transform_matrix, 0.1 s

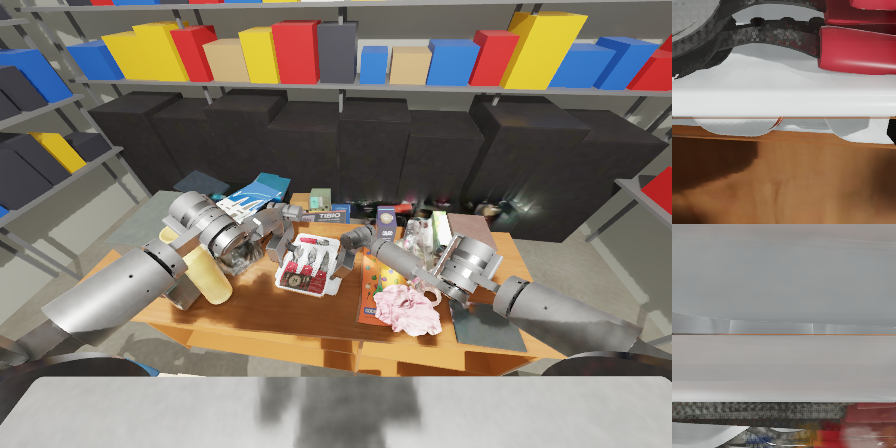R 619 26 58, 10 42 -90, -97 24 0, 96. L 676 250 63, 0 0 -100, -97 24 0, 96. Base. Camera 58 2 928, 69 2 -72, 0 -100 -2
right matrix: -0.219 -0.970 0.103 0.619 -0.877 0.242 0.416 0.026 -0.428 0.001 -0.904 0.058; gripper: 0.096
left matrix: -0.242 -0.970 0.004 0.676 -0.970 0.242 0.003 0.250 -0.004 -0.003 -1.000 0.063; gripper: 0.096
base: 0.000 0.000 0.000

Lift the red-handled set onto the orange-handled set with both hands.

right matrix: -0.222 -0.970 0.104 0.621 -0.875 0.245 0.417 0.027 -0.430 0.002 -0.903 0.058
left matrix: -0.242 -0.970 0.002 0.678 -0.970 0.242 -0.001 0.249 0.000 -0.003 -1.000 0.061
